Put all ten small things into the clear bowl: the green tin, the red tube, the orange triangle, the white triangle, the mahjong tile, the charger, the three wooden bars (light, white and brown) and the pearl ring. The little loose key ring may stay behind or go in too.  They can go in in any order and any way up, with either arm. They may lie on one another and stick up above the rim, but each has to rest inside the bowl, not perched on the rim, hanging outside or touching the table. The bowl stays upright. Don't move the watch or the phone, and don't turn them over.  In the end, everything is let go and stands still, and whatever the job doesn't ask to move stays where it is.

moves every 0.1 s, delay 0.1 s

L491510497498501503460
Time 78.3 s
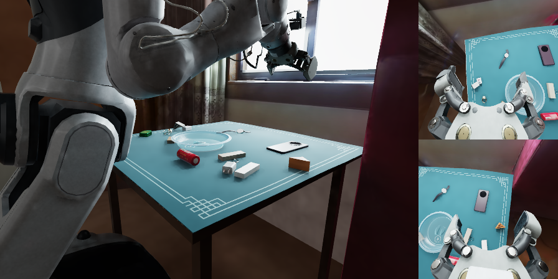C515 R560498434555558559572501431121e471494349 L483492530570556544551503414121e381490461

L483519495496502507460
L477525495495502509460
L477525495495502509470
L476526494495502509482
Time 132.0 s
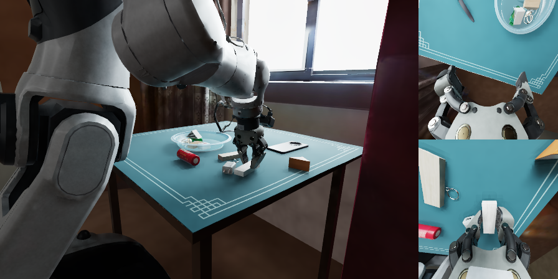C515 R526559409513598516578500437029e485485329 L459515534540588474446500416120e367428523

R498462508502491499490e521488491
R494462515502483498490e528486492
R498477509501488498490
R501491504501496499490
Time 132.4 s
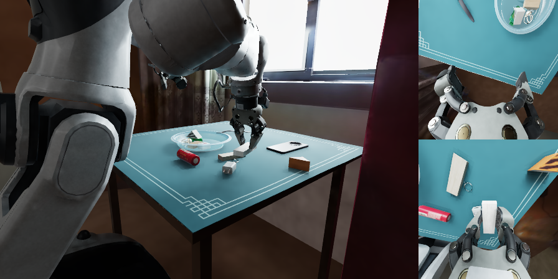C515 R524546412512597519585500448029e490482326 L459515534540588474446500416120e367428523

R501499499
R501500500
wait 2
R494498512501494499490
R488496524501488499490
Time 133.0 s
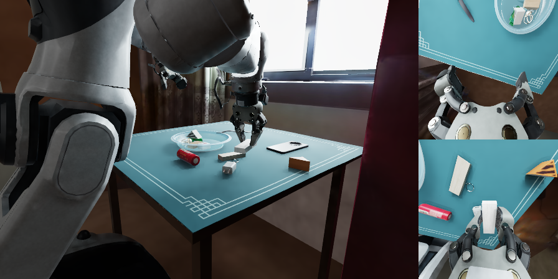C515 R524545413512597520587500451029e492481327 L459515534540588474446500416120e367428523

R483495532502484499490
R484494533503484499490e518500517
R484495533503484500490e520499517
R487496531502483499490
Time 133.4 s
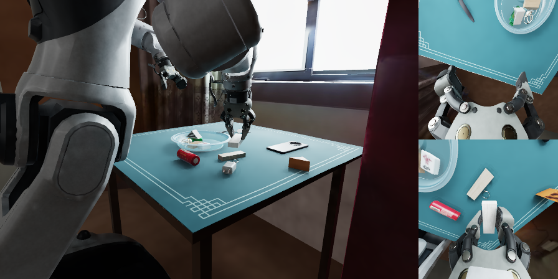C515 R518543425507597525595500470029e496483333 L459515534540588474446500416120e367428523

R486497533503483499490
R484497534503484499490
R484498534503484500490e514501524
R484498534503484500490e516499525
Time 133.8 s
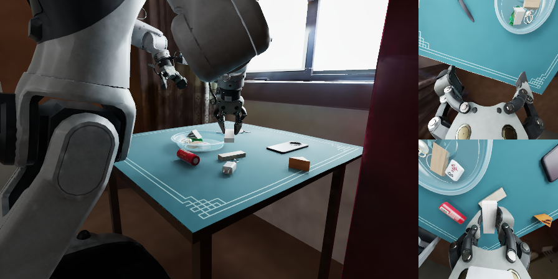C515 R512543437502596529600500494029e500484341 L459515534540588474446500416120e367428523

R486498533503484499490
R484498534503484500490
R483499534503484501490
R484498534503484501490
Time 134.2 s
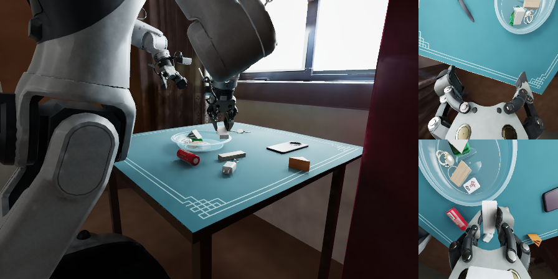C515 R505543450495594532599500517029e505484351 L459515534540588474446500416120e367428523

R484499534503483501490e512495531
R484499534503484501490e512493532
R486502533503484500490
R484504533503484501490
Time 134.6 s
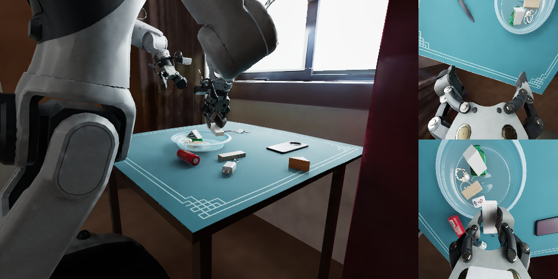C515 R499543463485593534592500540029e508483363 L459515534540588474446500416120e367428523

R485512529502484501490
R488518526502484501490
R493522514501489501490
R498523506500494500490
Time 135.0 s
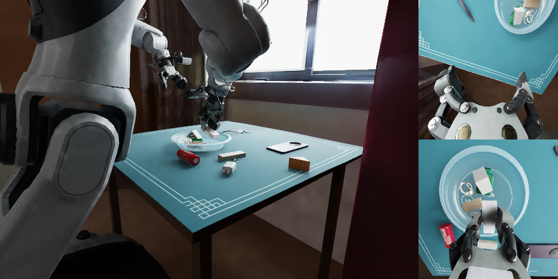C515 R494549473476591533581500559029e508482374 L459515534540588474446500416120e367428523

R500519501500497500490
R499513501
R499506501500500500514
R498502500500500500513
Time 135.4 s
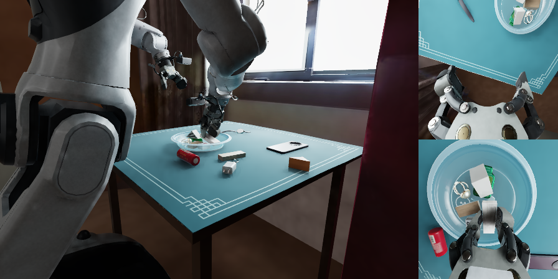C515 R494555474475591532578500562030e507482376 L459515534540588474446500416120e367428523

R498500501500500500511
hold
hold
hold
